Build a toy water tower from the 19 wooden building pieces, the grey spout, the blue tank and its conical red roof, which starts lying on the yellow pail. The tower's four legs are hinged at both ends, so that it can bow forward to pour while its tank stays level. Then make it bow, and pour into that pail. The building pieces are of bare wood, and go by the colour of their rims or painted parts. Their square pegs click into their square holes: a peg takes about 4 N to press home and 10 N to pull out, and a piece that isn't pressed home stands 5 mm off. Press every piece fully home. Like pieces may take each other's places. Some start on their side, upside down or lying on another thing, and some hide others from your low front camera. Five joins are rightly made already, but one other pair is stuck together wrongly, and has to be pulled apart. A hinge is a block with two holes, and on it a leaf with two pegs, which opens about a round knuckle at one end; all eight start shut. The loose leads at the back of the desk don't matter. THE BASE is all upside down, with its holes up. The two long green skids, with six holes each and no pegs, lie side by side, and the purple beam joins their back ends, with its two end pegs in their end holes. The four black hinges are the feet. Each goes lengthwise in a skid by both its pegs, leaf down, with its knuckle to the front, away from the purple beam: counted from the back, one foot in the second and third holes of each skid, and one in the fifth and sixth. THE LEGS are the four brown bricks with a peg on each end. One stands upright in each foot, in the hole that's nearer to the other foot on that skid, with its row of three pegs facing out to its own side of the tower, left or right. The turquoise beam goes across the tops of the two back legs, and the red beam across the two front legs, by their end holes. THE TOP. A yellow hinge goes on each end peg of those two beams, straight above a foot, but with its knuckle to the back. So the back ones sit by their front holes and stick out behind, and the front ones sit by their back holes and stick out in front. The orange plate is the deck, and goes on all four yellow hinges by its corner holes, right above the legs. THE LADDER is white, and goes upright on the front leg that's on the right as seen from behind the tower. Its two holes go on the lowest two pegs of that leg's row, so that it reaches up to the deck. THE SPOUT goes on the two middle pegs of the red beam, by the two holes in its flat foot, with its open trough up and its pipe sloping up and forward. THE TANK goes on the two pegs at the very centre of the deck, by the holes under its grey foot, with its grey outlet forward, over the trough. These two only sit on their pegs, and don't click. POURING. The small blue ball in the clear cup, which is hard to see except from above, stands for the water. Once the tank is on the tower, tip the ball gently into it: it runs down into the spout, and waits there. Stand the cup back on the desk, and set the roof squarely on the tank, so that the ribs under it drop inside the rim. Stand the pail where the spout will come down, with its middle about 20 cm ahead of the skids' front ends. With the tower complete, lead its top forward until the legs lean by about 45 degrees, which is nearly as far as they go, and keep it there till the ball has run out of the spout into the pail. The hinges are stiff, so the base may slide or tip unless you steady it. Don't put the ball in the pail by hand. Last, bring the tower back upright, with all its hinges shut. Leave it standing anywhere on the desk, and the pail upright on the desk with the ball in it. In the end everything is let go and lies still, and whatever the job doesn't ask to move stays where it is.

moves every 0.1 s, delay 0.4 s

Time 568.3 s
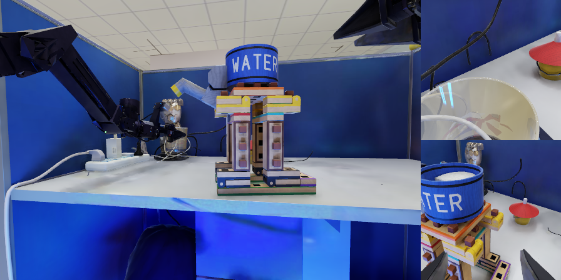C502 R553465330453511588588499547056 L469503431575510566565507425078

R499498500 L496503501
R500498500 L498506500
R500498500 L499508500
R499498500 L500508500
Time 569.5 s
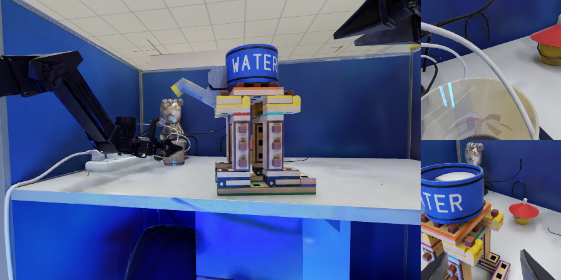C502 R553464330453511588588499547056 L466516431576509565565501424078

R500498500
hold
R499498500
R499498500
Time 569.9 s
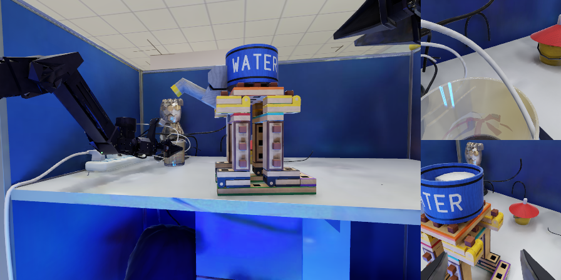C502 R553465330453511588588499547056 L466516431576509565565500424078

hold
R500498500
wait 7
L500500500500500500514
L500499500500500500510
L500500500500500500507
L500502499
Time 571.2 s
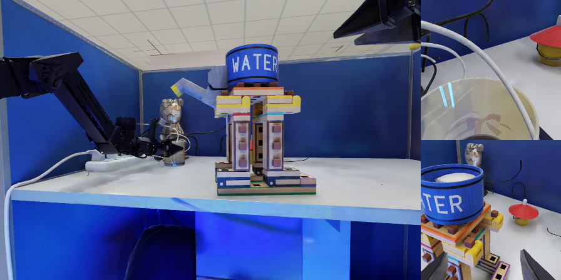C502 R553464330453511588588499547056 L467516431576509564565500424078

L499503499
L499503499
L500503499
L500503499
